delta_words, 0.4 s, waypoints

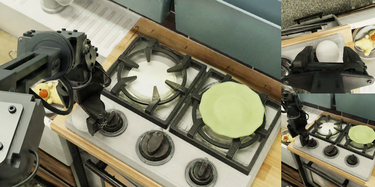R -85 560 321, -1 100 0, -68 -1 73, 56. Camera 598, 0 84 53, 100 0 0

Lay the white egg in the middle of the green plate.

R down 12 tipnear 1 close 1
